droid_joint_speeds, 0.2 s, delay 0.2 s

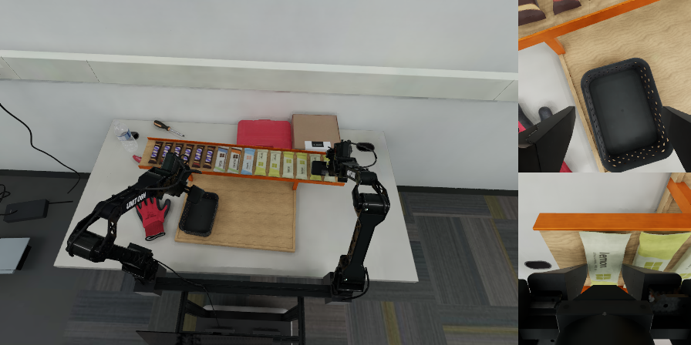R joints 0 121 69 -7 -1 1, 478 -333 181, 52 1 -85, 1 100 2, 45. L joints -15 83 44 -27 2 6, 301 246 252, 39 -16 -91, -37 -93 0, 64. Camera -164 -39 1213, 51 1 -86, 7 -100 3

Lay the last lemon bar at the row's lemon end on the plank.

[0.00, -0.09, 0.04, -0.13, 0.01, 0.00, 0.27, 0.00, 0.00, 0.00, 0.00, 0.00, 0.00, 0.18]
